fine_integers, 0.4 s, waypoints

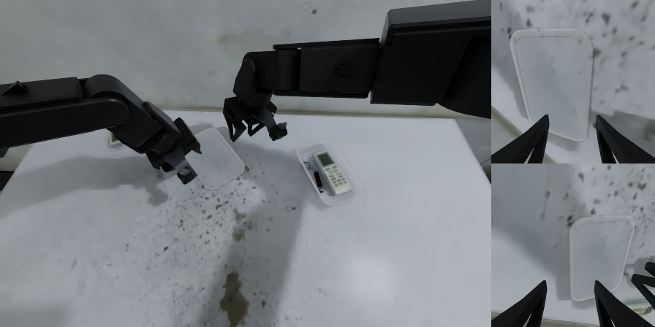R 551 32 76, -16 23 -96, -54 79 28, 50. L 499 158 54, 19 -29 -94, -53 78 -35, 48. Base. Camera 220 27 500, 50 -1 -86, 0 -100 1
55058,3249,7625,8900,-28977,-4178,4993,49854,15831,5352,-8803,28631,-5122,4834,0,0,0

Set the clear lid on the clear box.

56497,6662,5583,8968,-28672,-4748,5148,49849,15818,5353,-8803,28631,-5122,4996,0,0,8
